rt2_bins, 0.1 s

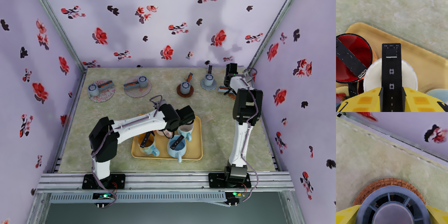R 534 -454 50, 31 -62 -72, -89 -46 2, 59. L 260 17 157, 55 20 -81, 37 -93 2, 19. Camera -168 2 960, 51 -1 -86, -1 -100 1

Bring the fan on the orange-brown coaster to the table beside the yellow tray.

0 128 128 128 128 128 128 206 132 134 131 129 129 115 255
